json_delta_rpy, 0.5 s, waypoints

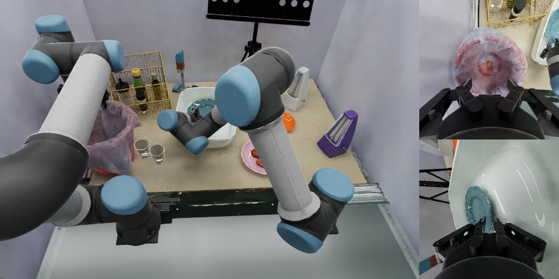R 454 95 46, 64 -35 -69, -60 34 -73, 20. L 295 453 288, 0 0 -100, 6 -100 0, 85. Camera -386 72 867, 67 -3 -75, -5 -100 -1

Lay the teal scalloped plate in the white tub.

{"right": {"position": {"x": -14.9, "y": 6.1, "z": 15.3}, "rotation": {"roll": 3.3, "pitch": 6.5, "yaw": 0.1}}, "left": {"grip": 0.99}}
